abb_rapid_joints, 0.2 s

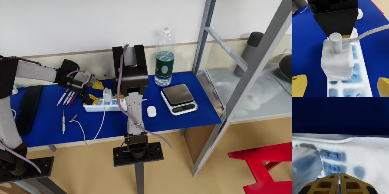R joints 1 99 66 -59 -20 11, 288 -166 68, -4 35 -94, -17 -93 -34, 0. L joints -26 111 65 -16 59 60, 302 -73 91, -15 -87 -46, -98 19 -4, 79. Camera -330 -211 708, 68 -11 -73, -15 -99 0
T_ROB_R: MoveAbsJ [1.4,98.6,65.6,-59.1,-19.9,10.5], vmax, fine, tool0;
T_ROB_R: g_MoveTo 0.0;
T_ROB_L: MoveAbsJ [-25.8,110.5,65.0,-16.3,58.6,60.4], vmax, fine, tool0;
T_ROB_L: g_MoveTo 79.1;

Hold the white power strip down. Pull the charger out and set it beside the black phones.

T_ROB_R: MoveAbsJ [1.5,98.8,64.2,-57.6,-20.0,11.4], vmax, fine, tool0;
T_ROB_L: MoveAbsJ [-28.6,115.7,66.6,-8.2,59.7,51.8], vmax, fine, tool0;
T_ROB_L: g_MoveTo 70.9;
